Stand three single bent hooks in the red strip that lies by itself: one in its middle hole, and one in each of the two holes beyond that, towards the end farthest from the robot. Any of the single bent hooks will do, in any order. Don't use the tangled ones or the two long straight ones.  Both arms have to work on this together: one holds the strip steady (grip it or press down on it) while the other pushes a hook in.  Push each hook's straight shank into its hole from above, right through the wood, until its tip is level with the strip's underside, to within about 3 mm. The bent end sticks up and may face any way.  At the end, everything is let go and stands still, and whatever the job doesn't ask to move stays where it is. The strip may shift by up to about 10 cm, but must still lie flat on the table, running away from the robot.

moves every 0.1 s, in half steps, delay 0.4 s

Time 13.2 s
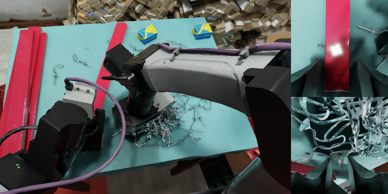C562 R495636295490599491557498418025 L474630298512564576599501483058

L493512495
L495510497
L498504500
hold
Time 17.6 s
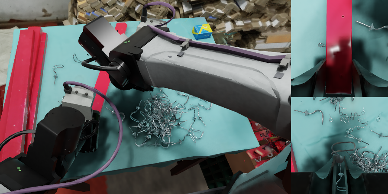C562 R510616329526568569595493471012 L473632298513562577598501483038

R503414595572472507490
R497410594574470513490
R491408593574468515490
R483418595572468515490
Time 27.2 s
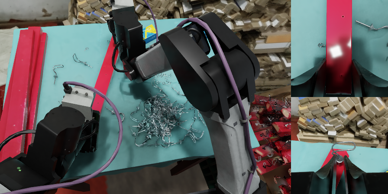C562 R489624385480515597597488522012 L473632298513562577598501483039

R502514500
R502510500
R502510500
R502510500
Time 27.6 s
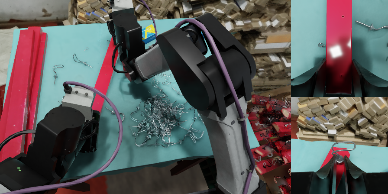C562 R489626385480516597597488522012 L473632298513562577598501483039

R502510500
R502508500
R502508500
R502506500
R502506500
R502504500
hold
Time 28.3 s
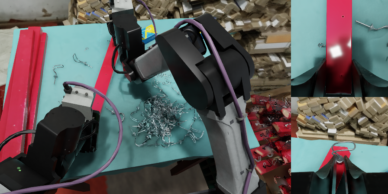C562 R489627385480517597597488522012 L473632298513562577598501483038

hold
hold
hold
R499506496498500498490
R501512496
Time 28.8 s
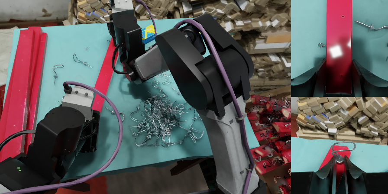C562 R489627385480517597597489522012 L473632298513562577598501483038

R501512496
R504512497
R502506498498500498514
R502504498498500498513
R502504498498500498511
R504506497
R508498478
R515490459
R529468434489498496500
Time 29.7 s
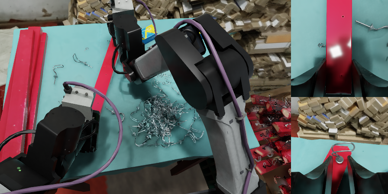C562 R489627385479517596597490522024 L473632298513562577598501483038

R537446414480494493500
R541426421468488490500
R537406436464482490500
R545406447459480489500
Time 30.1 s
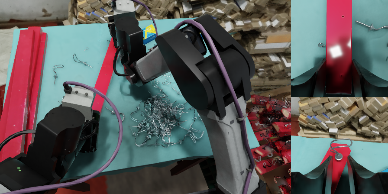C562 R491627381479517596597491523024 L473632298513562577598501483038

R563428442453478486500
R572456436448478481500
R572466428445476479500
R548474438463480484500
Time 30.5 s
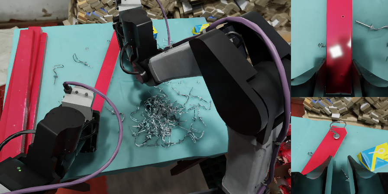C562 R495617370472534590594491533024 L473632298513562577598501483038

R551472436464478482500
R556470431464476480500
R550462448475480484500
R557452447476480482500
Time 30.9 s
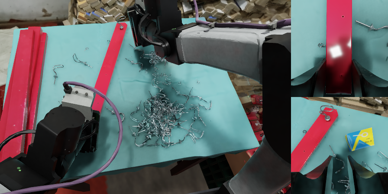C562 R506613363468557576591495541024 L473632298513562577598501483038

R561456436472476479500
R550456448478480482500
R559458443476478480500
R565464431471476477500
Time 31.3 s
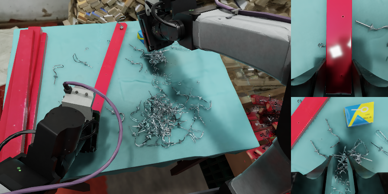C562 R513615356467572561587498549024 L473632298513562577598501483038

R554462441478480482500
R562466438476478478500
R568472427471476475500
R556472439476478478500
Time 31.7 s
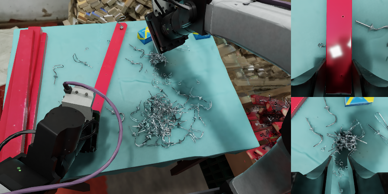C562 R520614350469583546583500556024 L473632298513562577598501483038

R563478434473478474500
R570486424466476472500
R560490436473480474500
R571496434468478469500
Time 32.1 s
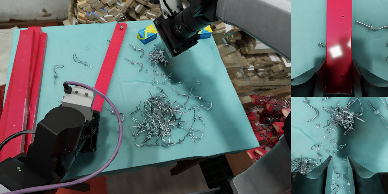C562 R528612343474591534579500562024 L473632298513562577598501483038

R580504426465476464500
R570500438470480469500
R575506433469480465500
R579508431468478461500
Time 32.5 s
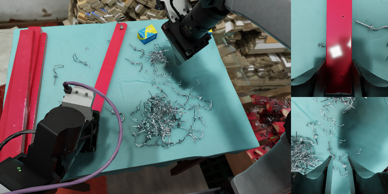C562 R534611337479595521573501568024 L473632298513562577598501483038

R568506439472480467500
R565520441472482467500
R559530443472484469500
R556538441470484469500
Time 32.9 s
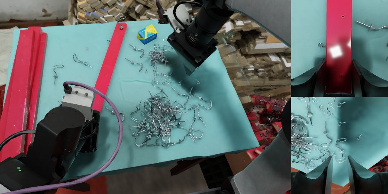C562 R541613331489599509568501573024 L473632298513562577598501483038

R551532446473484472500
R541522458480486477500
R533516468485488482500
R526512473489490486500
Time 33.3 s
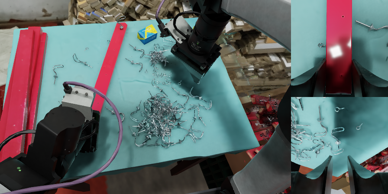C562 R546619327500600500564500577024 L473632298513562577598501483038

R522514478492492487500
R521514482492492489500
R521514484494492489500
R519514484494492489500
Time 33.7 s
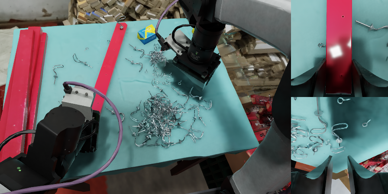C562 R549623324505600494562502578024 L473632298513562577598501483038

R519506484494492489500
R520500486494492491500
R520496486494492491500
R519496484494492491500
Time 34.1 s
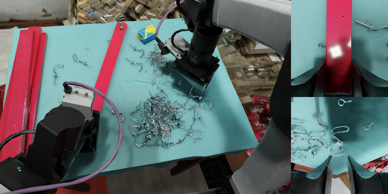C562 R549626323506600493562502578024 L473632298513562577598501483038

R519496482492492491500
R519496482492492491500
R517494483492494491500
R513494481493496493500
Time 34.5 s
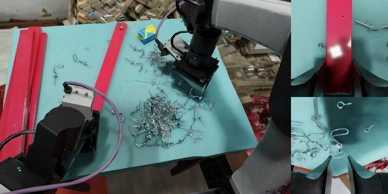C562 R549626324506600494562501578024 L473632298513562577598501483038

R509494482493498495500
R505494483493498497500
R504494487
R501494492
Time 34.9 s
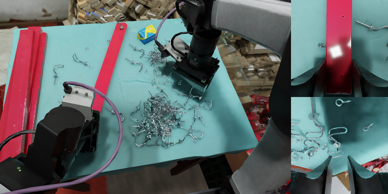C562 R551627323509599493560500580024 L473632298513562577598501483038

R499496496
hold
hold
hold
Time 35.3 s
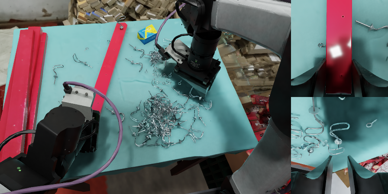C562 R552626322511599490559502581024 L473632298513562577598501483038

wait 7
R498506502
R496512503
R497518505
R496522509
R494522513
R493526516506500501500
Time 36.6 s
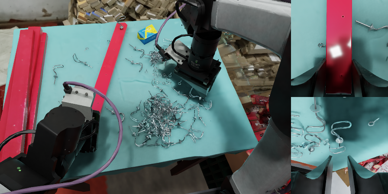C562 R552626321511599489559502581024 L473632298513562577598501483038

R493530518506502501500
R493526518506502501500
R493522518506500501500
R493520518
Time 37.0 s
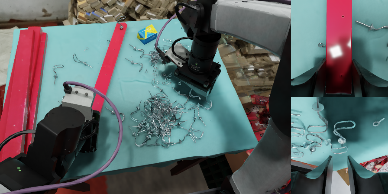C562 R552628320511599488559503581024 L473632298513562577598501483038

R493520516
R493518516
R493518516
R494516513
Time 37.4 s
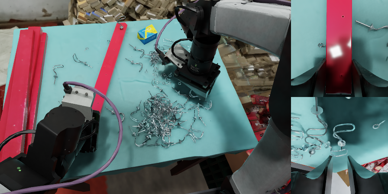C562 R552629320511599489559503581024 L473632298513562577598501483038

R495514507
R496510503
R498504500
hold
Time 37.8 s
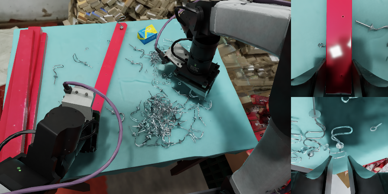C562 R552630321510599491559501581024 L473632298513562577598501483038

hold
hold
R500508500
R500514500
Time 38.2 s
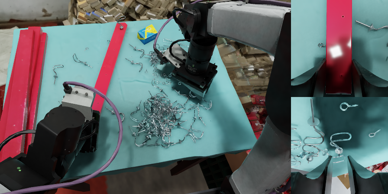C562 R551631322510599491559501581024 L473632298513562577598501483038

R500518500
R500514500
R498512502
R499514504
R498516502
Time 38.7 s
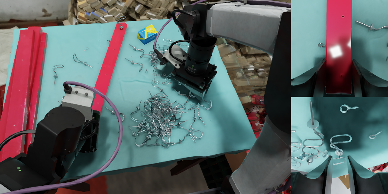C562 R551633321511599490559502581024 L473632298513562577598501483038

R500512502
R500504502
hold
hold
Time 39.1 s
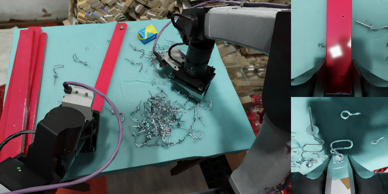C562 R551635321511599490559501581024 L473632298513562577598501483038

hold
R500498502500500500476
R500500500500500500476
R500498500500500500488
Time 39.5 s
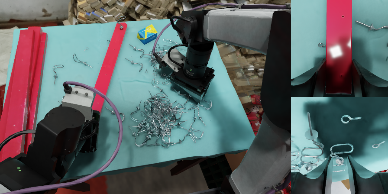C562 R551635322511599491559501581024 L473632298513562577598501483038

R500498500500500500489
R500498502500500500489
R500476500
R500452500
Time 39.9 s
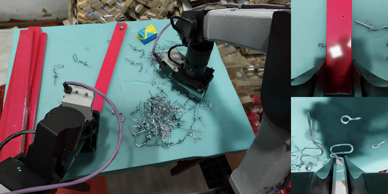C562 R551635322511599491559501581012 L473632298513562577598501483038

R491422506508504513490
R482398511516508523490
R468392516526512534490
R453398521530514541490
R444418527531516545490
R437432532531516547490
R429440544537516548490
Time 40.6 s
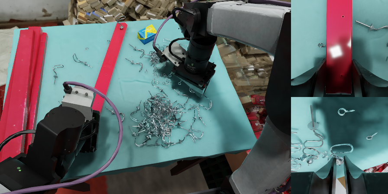C562 R549627324505600497560499580012 L473632298513562577598501483038

R425442554544516549490
R419446557546516551490
R417452560546516551490
R412452565550514550490
